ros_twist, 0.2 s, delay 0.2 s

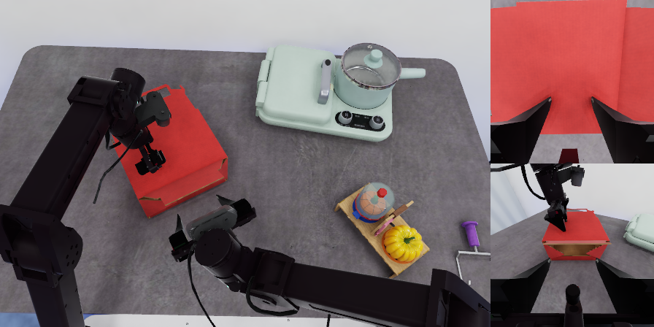R 265 65 166, 79 43 -43, 48 -88 -1, 86. L 414 184 136, 10 -19 -98, -89 -46 0, 70. Camera 0 2 850, 48 -4 -88, -2 -100 3

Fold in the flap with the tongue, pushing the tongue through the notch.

right_twist: {linear: {x: 0.057, y: 0.028, z: 0.105}, angular: {x: -0.17, y: 0.35, z: -0.01}}
right_gripper: {position: 0.086}
left_twist: {linear: {x: -0.004, y: 0.004, z: 0.000}, angular: {x: -0.02, y: 0.01, z: 0.00}}
left_gripper: {position: 0.070}
